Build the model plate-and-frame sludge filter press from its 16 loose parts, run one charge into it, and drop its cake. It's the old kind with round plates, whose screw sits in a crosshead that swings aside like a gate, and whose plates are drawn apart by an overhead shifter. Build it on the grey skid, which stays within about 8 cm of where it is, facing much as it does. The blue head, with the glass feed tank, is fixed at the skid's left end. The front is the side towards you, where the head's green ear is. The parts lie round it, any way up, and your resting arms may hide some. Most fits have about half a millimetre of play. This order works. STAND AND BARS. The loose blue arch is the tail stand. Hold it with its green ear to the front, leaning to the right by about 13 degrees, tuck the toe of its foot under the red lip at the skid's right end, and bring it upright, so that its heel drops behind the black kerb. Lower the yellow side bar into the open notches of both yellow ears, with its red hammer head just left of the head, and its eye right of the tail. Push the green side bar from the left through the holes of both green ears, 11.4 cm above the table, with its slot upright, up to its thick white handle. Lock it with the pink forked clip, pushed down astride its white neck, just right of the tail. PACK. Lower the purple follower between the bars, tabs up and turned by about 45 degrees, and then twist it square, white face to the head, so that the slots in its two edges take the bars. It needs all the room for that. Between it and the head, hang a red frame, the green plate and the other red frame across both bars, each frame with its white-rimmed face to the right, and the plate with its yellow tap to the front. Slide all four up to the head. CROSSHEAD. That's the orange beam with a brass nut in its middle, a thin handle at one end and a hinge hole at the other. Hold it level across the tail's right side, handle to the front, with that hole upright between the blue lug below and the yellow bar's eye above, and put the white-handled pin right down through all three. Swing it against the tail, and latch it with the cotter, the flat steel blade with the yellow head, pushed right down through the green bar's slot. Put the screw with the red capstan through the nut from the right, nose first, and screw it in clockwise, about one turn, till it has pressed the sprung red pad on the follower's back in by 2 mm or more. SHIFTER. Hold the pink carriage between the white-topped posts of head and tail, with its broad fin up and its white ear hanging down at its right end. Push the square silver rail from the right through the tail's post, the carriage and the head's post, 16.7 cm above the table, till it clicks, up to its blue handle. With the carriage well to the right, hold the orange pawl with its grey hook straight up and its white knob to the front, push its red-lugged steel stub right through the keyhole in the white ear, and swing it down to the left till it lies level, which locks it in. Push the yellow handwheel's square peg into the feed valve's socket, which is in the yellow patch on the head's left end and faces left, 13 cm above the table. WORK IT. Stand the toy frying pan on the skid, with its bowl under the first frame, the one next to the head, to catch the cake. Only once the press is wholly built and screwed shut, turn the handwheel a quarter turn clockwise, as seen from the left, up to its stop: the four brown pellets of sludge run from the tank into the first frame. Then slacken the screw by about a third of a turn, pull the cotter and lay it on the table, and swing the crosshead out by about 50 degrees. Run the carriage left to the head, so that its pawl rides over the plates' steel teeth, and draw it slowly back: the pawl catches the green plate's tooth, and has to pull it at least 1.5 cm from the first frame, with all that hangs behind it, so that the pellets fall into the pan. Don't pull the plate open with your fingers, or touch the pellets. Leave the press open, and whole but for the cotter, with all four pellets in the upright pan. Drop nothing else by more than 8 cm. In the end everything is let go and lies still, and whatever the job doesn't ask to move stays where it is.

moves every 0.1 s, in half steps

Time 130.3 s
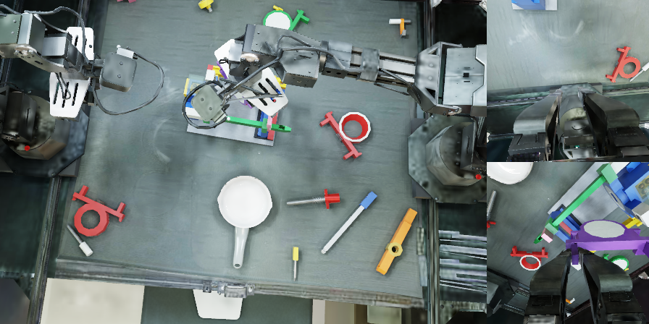C577 R506707329501600501438500579008 L435694325512599500489501401018

R503494493
R501496496
hold
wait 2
R502504500
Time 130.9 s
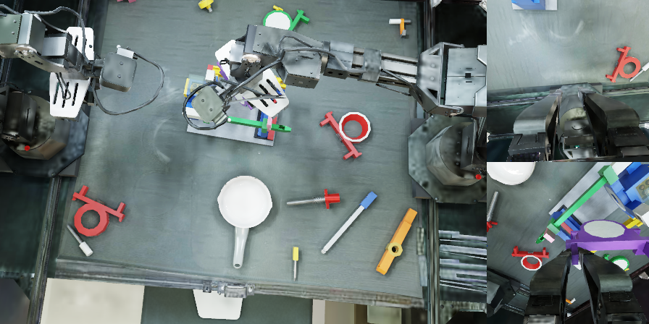C577 R506706328501600501438500579008 L435694325511599500489501401018

R502512500498502500493
R502514502
R501516504
R499516504
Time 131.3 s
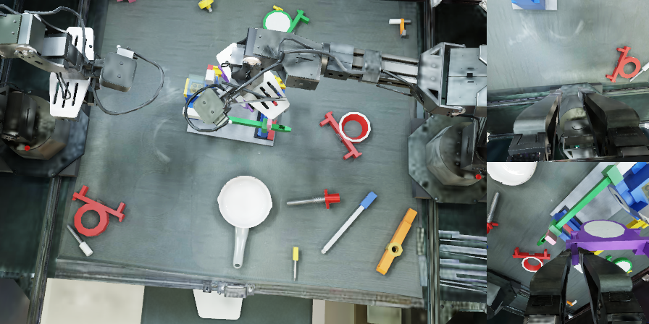C577 R506708327501600500439501579008 L435694325511599500489501401018

R501514504
R501514506
R501516504
R499516506
